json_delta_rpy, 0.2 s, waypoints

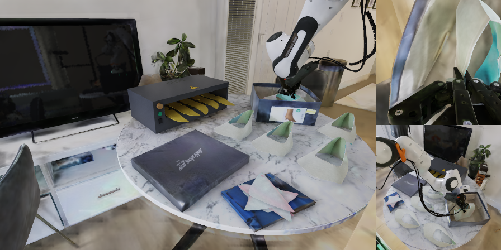R 568 -416 104, -16 -53 -83, 33 76 -56, 5. Camera 144 627 445, 69 -56 -45, -64 -77 -2

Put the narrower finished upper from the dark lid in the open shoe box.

{"arm": {"position": {"x": 6.8, "y": 5.2, "z": -13.6}, "rotation": {"roll": 1.4, "pitch": -2.7, "yaw": -1.0}, "grip": 0.00}}
